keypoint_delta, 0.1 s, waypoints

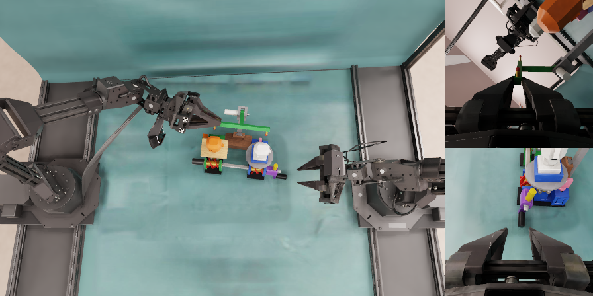R 207 957 199, -80 60 6, 8 1 100, 31. L -28 806 304, 93 19 -31, 10 69 72, 9. Camera 1039, -1 96 28, 100 1 0

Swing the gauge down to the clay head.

R499500500501501506500500497 L494516473503500516504524522
